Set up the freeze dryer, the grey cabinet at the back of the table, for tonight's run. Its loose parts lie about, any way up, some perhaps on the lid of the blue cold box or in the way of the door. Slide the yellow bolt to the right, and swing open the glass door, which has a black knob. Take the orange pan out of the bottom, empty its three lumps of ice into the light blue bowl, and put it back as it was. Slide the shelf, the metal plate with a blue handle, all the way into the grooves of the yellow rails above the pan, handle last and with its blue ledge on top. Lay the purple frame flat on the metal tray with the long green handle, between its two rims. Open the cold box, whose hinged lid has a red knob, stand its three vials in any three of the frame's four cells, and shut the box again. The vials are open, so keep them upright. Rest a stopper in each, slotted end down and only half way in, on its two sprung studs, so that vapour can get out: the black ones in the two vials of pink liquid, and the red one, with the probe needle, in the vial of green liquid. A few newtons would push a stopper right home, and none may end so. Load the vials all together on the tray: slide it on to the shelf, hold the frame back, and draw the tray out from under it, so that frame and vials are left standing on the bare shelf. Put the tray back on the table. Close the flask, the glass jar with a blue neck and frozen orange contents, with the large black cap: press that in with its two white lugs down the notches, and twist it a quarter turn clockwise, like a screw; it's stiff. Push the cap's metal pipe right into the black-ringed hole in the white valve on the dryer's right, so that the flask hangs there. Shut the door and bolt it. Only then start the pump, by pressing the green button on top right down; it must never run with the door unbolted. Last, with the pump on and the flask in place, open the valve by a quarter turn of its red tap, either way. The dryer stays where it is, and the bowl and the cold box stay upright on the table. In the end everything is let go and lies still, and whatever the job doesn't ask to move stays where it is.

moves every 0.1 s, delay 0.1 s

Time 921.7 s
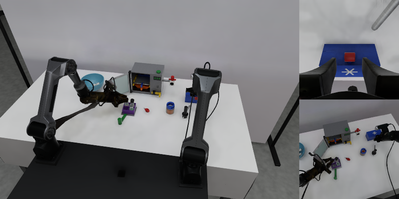C541 R571704490509589545402501518041 L468702488587537531469493595021

L501496502
L501497501
hold
hold
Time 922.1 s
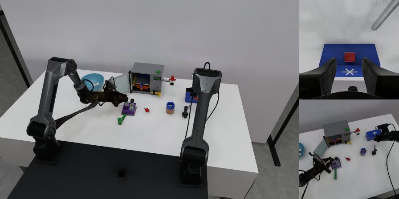C541 R571704490509589545402501518041 L468701488588536532469492595021

hold
L500500500
L500501500
L500503500
L500506500
L500507500
L500507499
L500507499
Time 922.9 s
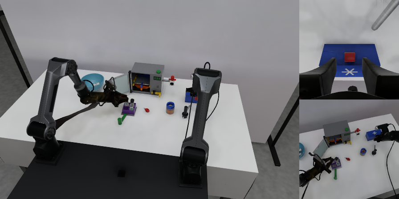C541 R571704490509589545402501518041 L468702488588536532469492595021

L500507499
L500505500
L500504499
L500502499
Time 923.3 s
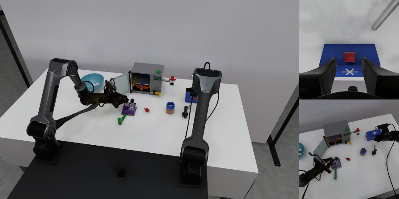C541 R571704490509589545402501518041 L468703488588536532469492595021

L500502499
L499502499
L499502499
L500502499
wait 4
L500500500500501501514
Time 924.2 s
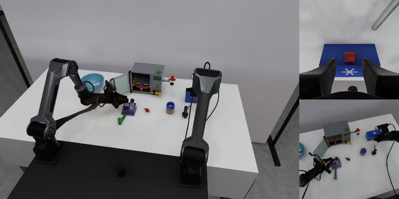C541 R571704490509589545402501518041 L468704488588536532469492595021

L500500500500501501508
hold
hold
hold
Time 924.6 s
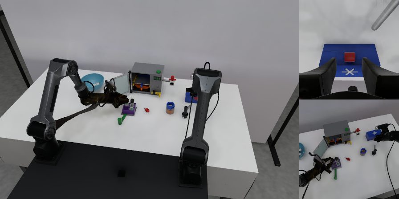C541 R571704490509589545402501518041 L468704488588536531469492595029

hold
hold
hold
hold
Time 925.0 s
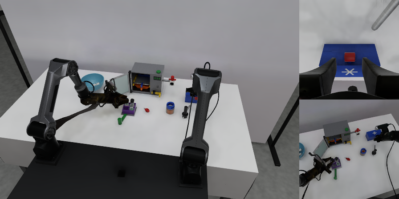C541 R571704490509589545402501518041 L468704488588536531470492595029

hold
hold
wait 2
R485499498500497500500 L494491498
R471497496499493499500 L489482496
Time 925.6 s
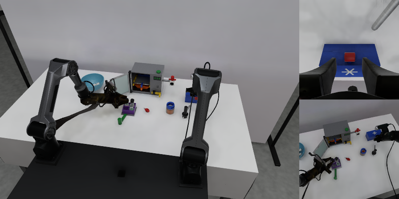C541 R571704490509589545402501518041 L468703488588537531470492595029

R460495494499489499500 L487480494
R453492495500487499500 L488484493
R452490495501486500500 L490488492
R453491494501486500500 L494494493
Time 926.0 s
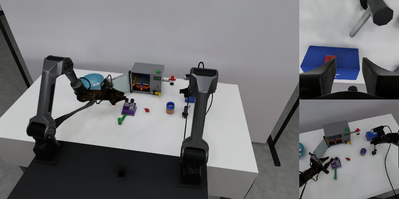C541 R558703488504590544400502505041 L464696488588536532469491595029

R453491494501486500500 L497499494
R452491494501486499500 L499502495
R452491494501486499500 L499503496
R452492493501486499500 L499503496
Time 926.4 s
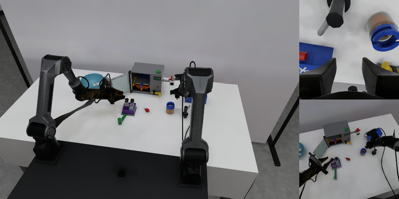C541 R543701486498590544401502490041 L464695488588536532470491595029

R453492492501486500500 L499502496
R467494494501490500500 L499502497
R467494494501490500500 L499501498
R463495493501489500500
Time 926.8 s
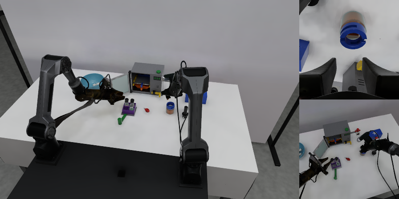C541 R531700485492589544403503477041 L463696487588537531470492595029

R457495492502487500500
R452500491501486500500
R452505491500486500500
R455508492499486500500
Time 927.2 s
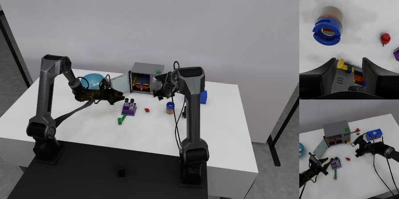C541 R517700482486589543407503464041 L463696486588537531470492595029

R469507495499491500500
R475511497499492499500
R478514498498493499500
R478515498498493499500
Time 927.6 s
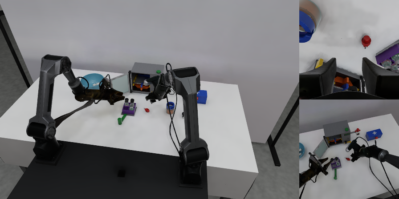C541 R509703481483590540411503455041 L463696486588537531470492595029

R480514498498494500500
R483510498499495500500
R486508498499496500500
R488506499499497500500
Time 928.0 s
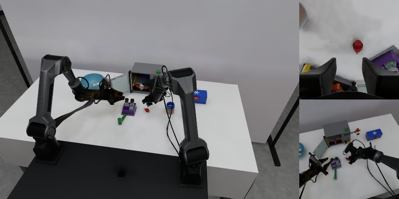C541 R504708480481591537413502450041 L463696486588537531470492595029

R489506500
R490506499499497500500
R490506499499497500500
R489506499500497500500
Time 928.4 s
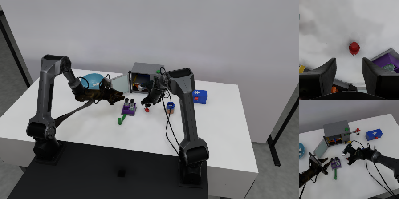C541 R502710480481591536414502448041 L463696486588537531470492595029

R491504499
R493502499
R495500501
R496499501
